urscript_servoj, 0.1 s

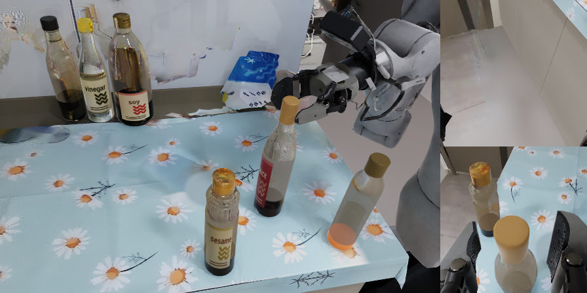R joints -71 -95 50 -137 -111 14 77, 421 -17 249, 93 26 -26, 26 -96 -1, 61. L joints 95 -73 -148 -117 14 -50 -71, 356 451 180, 90 -36 -25, -37 -93 2, 121. Camera 633 402 546, -19 -74 -65, -98 20 6
servoj([-1.2381, -1.6585, 0.8732, -2.3942, -1.9332, 0.2531, 1.3405]) # right
rq_move(125) # right
servoj([1.6567, -1.2726, -2.5871, -2.0420, 0.2513, -0.8644, -1.2407]) # left
rq_move(0) # left

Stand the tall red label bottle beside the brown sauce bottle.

rq_move(209) # right
